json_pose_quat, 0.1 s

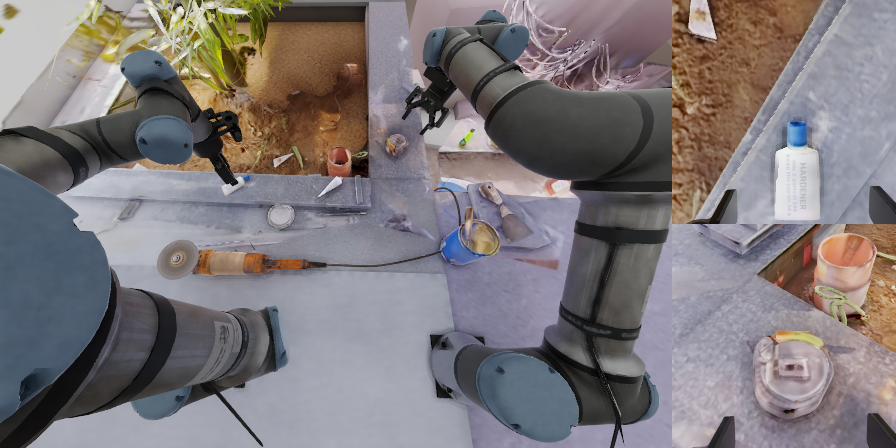R 726 -230 66, -39 51 -77, 79 61 0, 87. L 496 352 97, 0 0 -100, -84 -54 0, 87. Camera 116 4 648, 37 3 -93, 3 -100 -2
{"right": {"position": [0.726, -0.230, 0.066], "rotation": [0.305, -0.415, -0.843, -0.151], "gripper": 0.087}, "left": {"position": [0.496, 0.352, 0.097], "rotation": [0.001, -0.877, 0.481, 0.001], "gripper": 0.087}}

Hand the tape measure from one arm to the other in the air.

{"right": {"position": [0.725, -0.230, 0.064], "rotation": [0.306, -0.416, -0.843, -0.150], "gripper": 0.088}}
